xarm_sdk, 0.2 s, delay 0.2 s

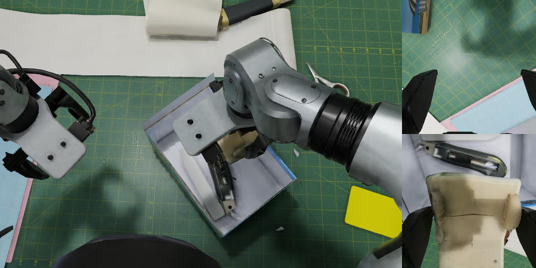R 275 -69 159, -5 2 -100, 87 49 -4, 70. L 239 173 153, -18 -21 -96, -77 64 0, 81. Camera 110 -22 695, 28 1 -96, 3 -100 0
right.set_servo_cartesian([275.4, -69.4, 159.1, -177.9, -2.7, 119.3])
right.set_gripper_position(723)
left.set_servo_cartesian([239.0, 172.8, 152.9, -180.0, -16.0, -129.9])
left.set_gripper_position(844)

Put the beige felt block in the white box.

right.set_servo_cartesian([268.3, -13.5, 160.6, -180.1, -0.8, 132.6])
right.set_gripper_position(667)
left.set_servo_cartesian([237.1, 197.1, 152.3, -180.7, -15.1, -130.2])
left.set_gripper_position(850)
